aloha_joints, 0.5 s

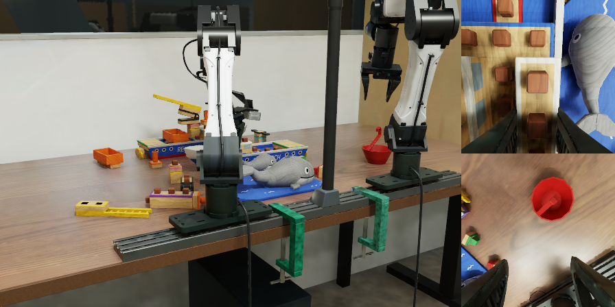R joints -26 71 68 -76 -1 13, 208 -347 206, 19 -8 -98, -62 -79 -6, 57. L joints -27 124 98 -58 15 63, 376 20 75, -1 -27 -96, -100 1 1, 32. Camera -784 651 379, 86 -46 -24, -47 -88 0
[-0.474, 2.156, 1.703, -1.004, 0.258, 1.103, 0.33, -0.460, 1.239, 1.185, -1.318, -0.021, 0.225, 0.59]

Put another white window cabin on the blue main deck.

[-0.460, 2.209, 1.791, -1.038, 0.243, 1.093, 0.20, -0.460, 1.239, 1.185, -1.318, -0.021, 0.225, 0.58]
